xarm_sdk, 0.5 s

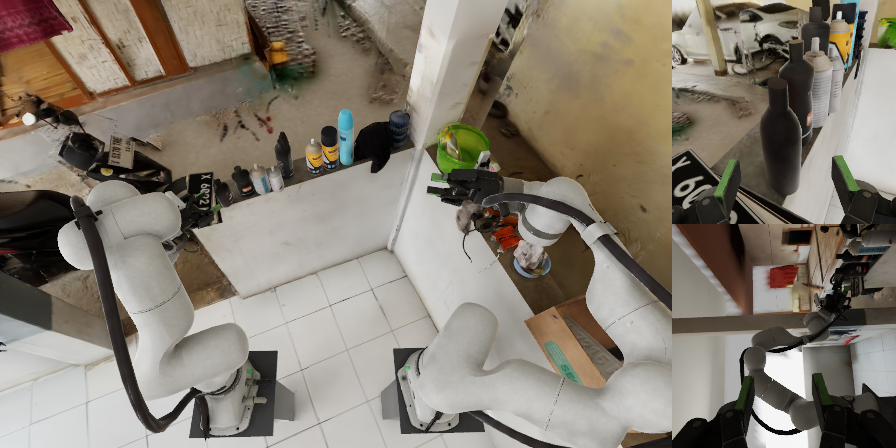R 425 -292 396, 21 98 0, 0 0 -100, 56. L 597 423 83, 73 -66 -20, -67 -74 0, 82. Camera -138 -30 1186, 49 0 -87, -2 -100 -1
right.set_servo_cartesian([424.7, -291.7, 395.6, -90.1, -0.2, -12.1])
right.set_gripper_position(521)
left.set_servo_cartesian([596.8, 422.7, 83.0, -179.6, -78.2, -42.5])
left.set_gripper_position(770)

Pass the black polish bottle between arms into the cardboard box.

right.set_servo_cartesian([424.8, -291.7, 395.5, -90.1, -0.2, -12.1])
right.set_gripper_position(517)
left.set_servo_cartesian([628.3, 402.5, 61.6, -179.3, -77.9, -43.5])
left.set_gripper_position(766)
